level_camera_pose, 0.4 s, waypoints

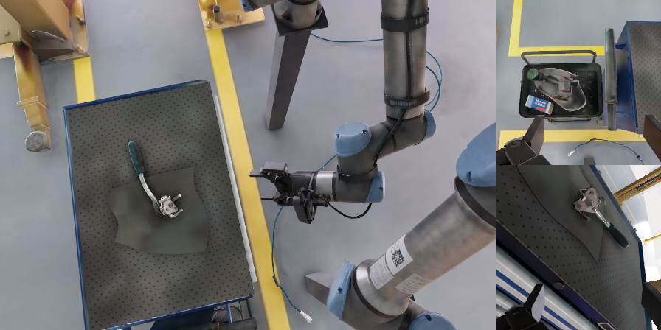R 22 904 161, -89 44 9, -33 -79 52, 87. L 16 529 -329, -45 89 -10, -22 0 98, 88. Camera 995, 0 97 23, 100 0 0
R505726290411544509467421552087 L504632168455589490478500598088

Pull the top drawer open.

R514731287408539502467420550087
